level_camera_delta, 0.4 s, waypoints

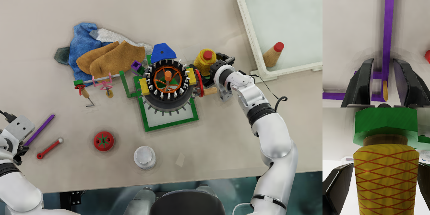R 125 876 371, -45 61 65, -82 0 -57, 72. L -386 914 136, 5 98 18, 79 7 -61, 23. Camera 927, 0 96 26, 100 0 0

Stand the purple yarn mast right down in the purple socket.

R500500500500500500501 L501501500500500499477
